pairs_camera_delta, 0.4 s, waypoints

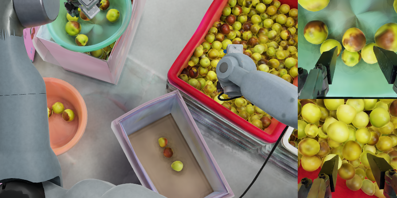R 264 -22 1277, 16 17 97, 98 4 -17, 44. L -212 -292 1297, 0 11 99, -70 71 -7, 51. Camera 1444, 0 -23 -97

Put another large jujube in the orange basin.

R: position x=+6 y=+7 z=+33 rotation rx=-0.2 ry=+0.0 rz=+0.0 | L: position x=+0 y=+5 z=+39 rotation rx=+0.2 ry=-0.1 rz=-0.2 grip=-1
